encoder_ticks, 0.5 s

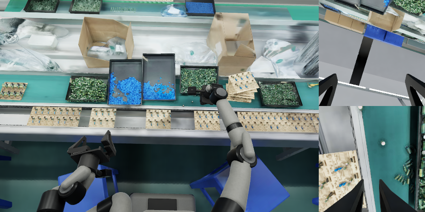R joints -68 24 -49 -54 -10 22 -81, 607 -193 56, 5 14 -99, 99 -12 3, 20. L joints 32 75 126 -135 21 -46 -84, 277 255 380, 93 3 -37, -15 94 -30, 89. Camera 42 46 1064, 47 0 -88, 3 -100 2
1275,2323,1493,1431,1930,2299,1124,20,2408,2901,3486,511,2286,1523,1089,89

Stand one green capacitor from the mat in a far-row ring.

1307,2247,1607,1513,1943,2314,1148,20,2408,2901,3486,511,2286,1523,1089,89
